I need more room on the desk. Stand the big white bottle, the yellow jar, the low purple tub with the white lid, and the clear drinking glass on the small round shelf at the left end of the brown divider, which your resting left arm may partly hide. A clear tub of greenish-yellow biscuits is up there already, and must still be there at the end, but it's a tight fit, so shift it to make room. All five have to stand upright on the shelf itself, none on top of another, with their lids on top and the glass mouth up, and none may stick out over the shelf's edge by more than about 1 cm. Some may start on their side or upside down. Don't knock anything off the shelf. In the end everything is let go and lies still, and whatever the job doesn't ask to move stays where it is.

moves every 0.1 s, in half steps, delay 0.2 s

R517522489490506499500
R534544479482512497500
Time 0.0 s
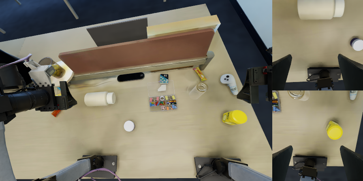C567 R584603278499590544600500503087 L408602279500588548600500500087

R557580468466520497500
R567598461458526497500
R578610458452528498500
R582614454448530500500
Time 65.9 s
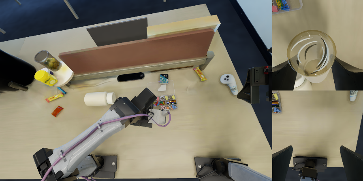C567 R584602278498589546600500503087 L475651269511599507485508402058

L354546464502510556490
L390562471500510550490
L422574478499510544490
L453566490500508530490
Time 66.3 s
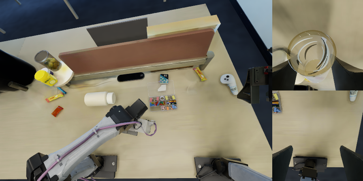C567 R584602278498589546600500503087 L454659262484599504479501402058

L467564491498506522490
L471554490499504514490
L475550490499504512490
L473544488497504512490
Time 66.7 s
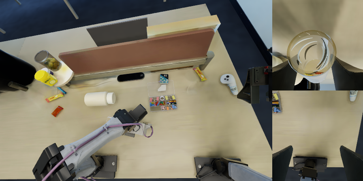C567 R584602278498589546600500503087 L451669263477597506478501403058

L473540486497504514490
L466538477493504515490
L458542471488504519490
L473516484495504512490
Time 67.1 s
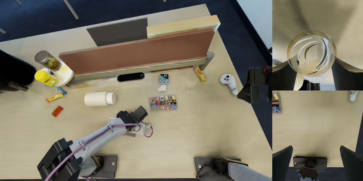C567 R584602278498589546600500503087 L451675263476597506477501403058

L490498495498502502490
L491498493
L492500493
L494500494
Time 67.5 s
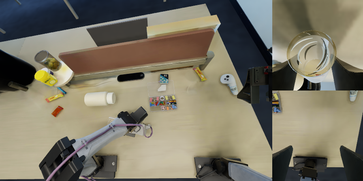C567 R584602278498589546600500503087 L450676263474596507477501403058

L494500494
L494500494
L494500494
L494500494
L494500494
L494500494
L494500494
L496500496
L496500498
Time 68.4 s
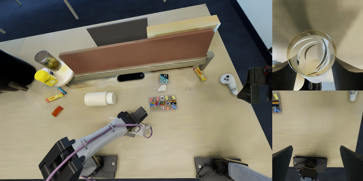C567 R584602278498589546600500503087 L450676262474596507475501403058

hold
hold
L500498500500498500530
L502496502500498498530
L502496502500498498522
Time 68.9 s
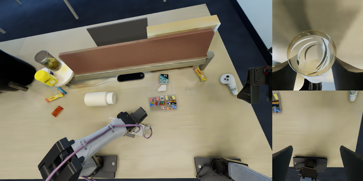C567 R584602278498589546600500503087 L450676262474596507475500403075

L502496502
L510478501
L518458497500500496500
L530434500503496492500
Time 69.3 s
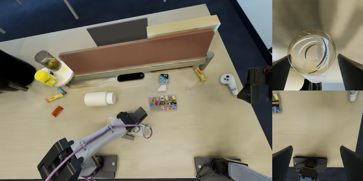C567 R584602278498589546600500503087 L449675262474596506475499403086

L542420507507490489500
L527440512509460493500
L509466513508430497500
L495480512508410497500
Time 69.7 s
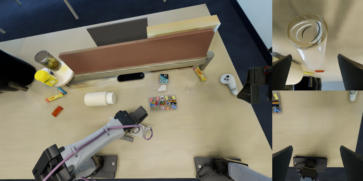C567 R584602278498589546600500503087 L452664261475597504482499402086

L487488511508398499500
L485490509508394499500
L489490509510394497500
L489484509510394495500
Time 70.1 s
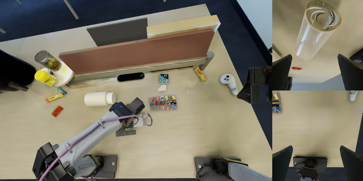C567 R584602278498589546600500503087 L447660262477597496530503405086

L489478511512394495500
L491478513512394495500
L491478513512394495500
L491476513512394495500
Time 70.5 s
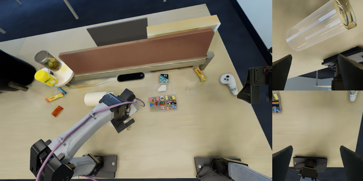C567 R584602278498589546600500503087 L443658262482598490568506427086

L489472515512394495500
L487474511512394497500
L486480505510394499500
L486482505508394501500
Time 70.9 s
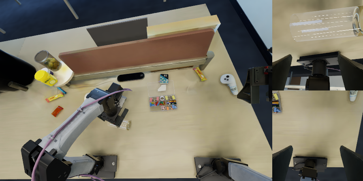C567 R584602278498589546600500503087 L439656262489598486596507471086

L484482501504394500500
L482484501504394500500
L482484503504394500500
L484484505504394500500
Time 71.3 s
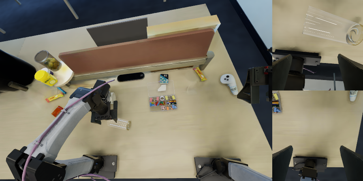C567 R584602278498589546600500503087 L435652263498599489596505529086

L483484507504394500500
L483488507504394498500
L483490511504394498500
L485496511504400498500
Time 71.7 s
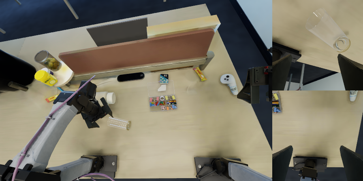C567 R584602278498589546600500503087 L432649264503600493573502568086

L489502511502406500500
L495530508500426500500
L497554508498444500500
L502562500492466499500
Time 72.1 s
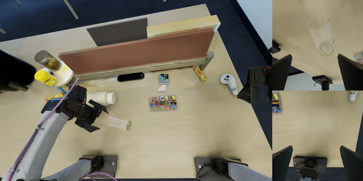C567 R584602278498589546600500503087 L431649265506600500537498593086

L504556494490480501500
L504536498490488501500
L502524496490492501500
L498510504494494504500
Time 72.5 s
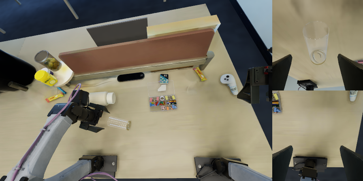C567 R584602278498589546600500503087 L431657265507600500526498597086

L493504509498494504500
L493504509498496504500
L495504508
L497504508
L497504508
L497504508
L497504508
L497504508
L495504508
L495502508
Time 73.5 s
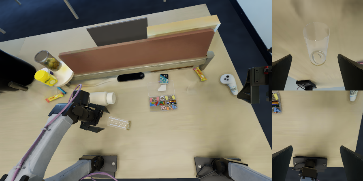C567 R584602278498589546600500503087 L431657265507600499525499597086

L495500508
L495498508
L495498508
L495498508
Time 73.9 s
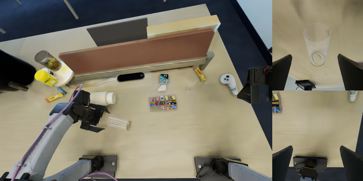C567 R584602278498589546600500503087 L431657265507600499524500597086

L494526506500498506500
L490556503495498508500
L492572493493498508500
L496578478487500507500
L498570478492500505500
L500566480492500503500
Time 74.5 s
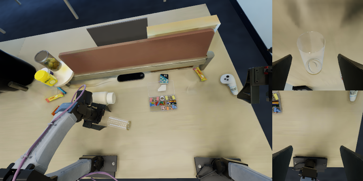C567 R584602278498589546600500503087 L430667268504600501524498597086

L500558476492500503500
L500550476492500501500
L500532478492500501500
L500522478492500501500
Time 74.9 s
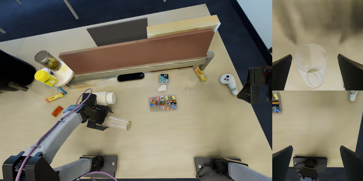C567 R584602278498589546600500503087 L430674267503600501524499597086

L501508484496500500500
L505502488498502498500
L505502488
L505502488
L505502488
L505502488
L503502488
L503502490
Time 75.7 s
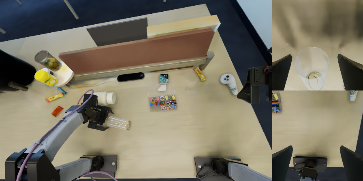C567 R584602278498589546600500503087 L431675267503600499524500597086

L502500496
L502498496
hold
hold
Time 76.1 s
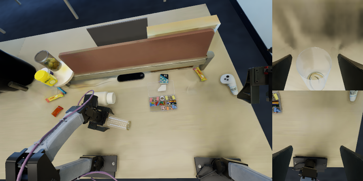C567 R584602278498589546600500503087 L431675266504600499524500597086

hold
hold
hold
hold
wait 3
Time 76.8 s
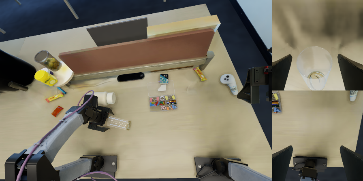C567 R584602278498589546600500503087 L431675266504600499524500597086

L500500500500500500460
L500500500500500500460
L500500500500500500473
L500500500500500500483
L500500502500500500483
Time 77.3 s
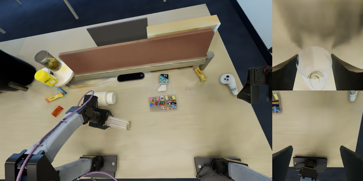C567 R584602278498589546600500503087 L431675266504600499524500597060

L500500502500500500483
L497468514506500500490
L494436526512502503490
L479402542525506508490
L463380565541508513490
